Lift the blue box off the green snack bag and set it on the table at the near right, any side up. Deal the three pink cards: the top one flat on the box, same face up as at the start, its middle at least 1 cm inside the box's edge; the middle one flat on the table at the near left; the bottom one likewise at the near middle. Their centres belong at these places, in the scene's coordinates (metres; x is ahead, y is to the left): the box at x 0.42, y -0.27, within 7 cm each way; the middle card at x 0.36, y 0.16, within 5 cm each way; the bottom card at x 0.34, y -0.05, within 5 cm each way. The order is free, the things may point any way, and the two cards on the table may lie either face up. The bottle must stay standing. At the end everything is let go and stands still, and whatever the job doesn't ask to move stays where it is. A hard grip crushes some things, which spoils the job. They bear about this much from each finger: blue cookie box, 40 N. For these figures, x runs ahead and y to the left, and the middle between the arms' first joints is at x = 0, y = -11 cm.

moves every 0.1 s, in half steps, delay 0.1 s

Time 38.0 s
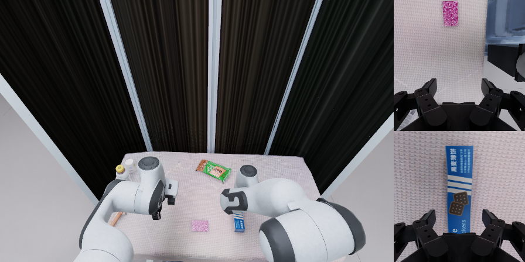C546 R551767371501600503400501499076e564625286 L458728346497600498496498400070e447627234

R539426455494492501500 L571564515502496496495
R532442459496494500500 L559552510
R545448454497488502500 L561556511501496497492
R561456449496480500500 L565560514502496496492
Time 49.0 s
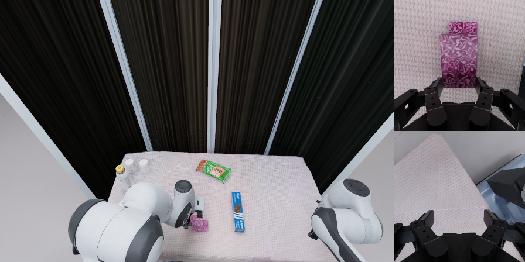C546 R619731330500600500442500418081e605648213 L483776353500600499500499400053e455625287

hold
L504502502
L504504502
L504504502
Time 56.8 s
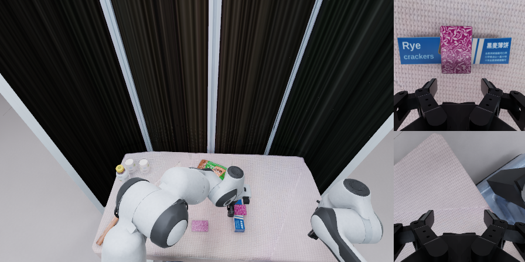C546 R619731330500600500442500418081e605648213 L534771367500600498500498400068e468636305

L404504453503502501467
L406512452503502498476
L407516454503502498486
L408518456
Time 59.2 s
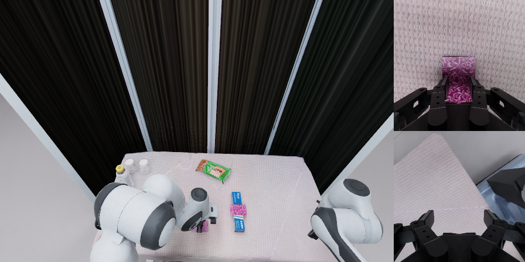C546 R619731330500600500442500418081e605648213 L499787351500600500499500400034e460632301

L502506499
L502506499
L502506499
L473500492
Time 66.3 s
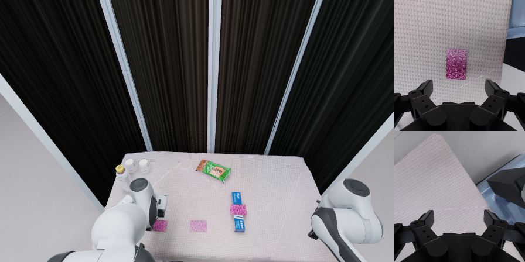C546 R619731330500600500442500418081e605648213 L442763348500600500499500400085e455622264

done
